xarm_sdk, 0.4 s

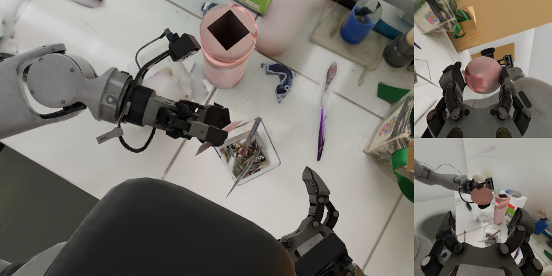R 270 -54 303, 40 91 13, 92 -40 0, 120. L 316 43 285, 18 -98 0, -28 -5 96, 76. Camera 168 -11 1183, 14 8 -99, 48 -88 0
right.set_servo_cartesian([269.6, -53.6, 303.3, -1.6, -82.4, -112.2])
right.set_gripper_position(846)
left.set_servo_cartesian([316.3, 42.9, 284.9, 89.9, -16.7, 10.2])
left.set_gripper_position(537)

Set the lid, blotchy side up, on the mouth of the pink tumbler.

right.set_servo_cartesian([269.9, -53.7, 303.3, -2.1, -82.5, -111.7])
right.set_gripper_position(850)
left.set_servo_cartesian([331.9, 68.6, 285.3, 106.2, -26.2, 4.3])
left.set_gripper_position(424)
